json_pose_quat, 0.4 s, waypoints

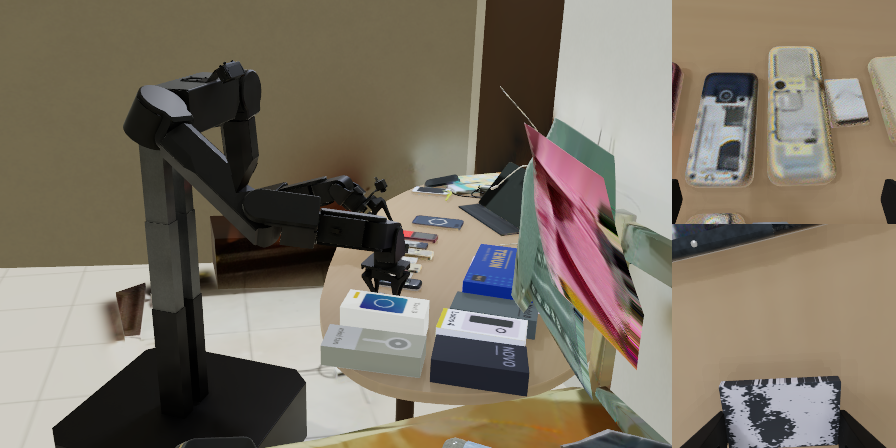R 550 -107 18, 0 10 -100, 99 -17 -2, 52. L 446 219 64, 79 -3 -62, -2 -100 2, 99. Camera 1001 -1659 790, -33 88 -34, 94 35 0
{"right": {"position": [0.550, -0.107, 0.018], "rotation": [0.038, -0.764, -0.643, -0.030], "gripper": 0.052}, "left": {"position": [0.446, 0.219, 0.064], "rotation": [0.014, 0.899, -0.005, 0.438], "gripper": 0.099}}

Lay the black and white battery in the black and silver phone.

{"right": {"position": [0.552, -0.084, 0.048], "rotation": [0.030, -0.766, -0.641, -0.038], "gripper": 0.046}, "left": {"position": [0.446, 0.221, 0.064]}}
